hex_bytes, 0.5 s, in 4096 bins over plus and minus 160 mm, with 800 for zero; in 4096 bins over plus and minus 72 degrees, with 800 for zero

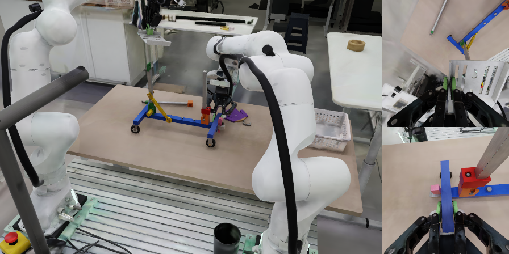R 112 767 1204, -22 70 -68, -96 -1 30, 23. L -162 426 1326, -24 97 -5, 41 6 -91, 4. Camera 829, 0 55 83, 100 0 0

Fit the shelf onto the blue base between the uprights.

800800800800800800FEB8218A87EC8107FE6FDFF6
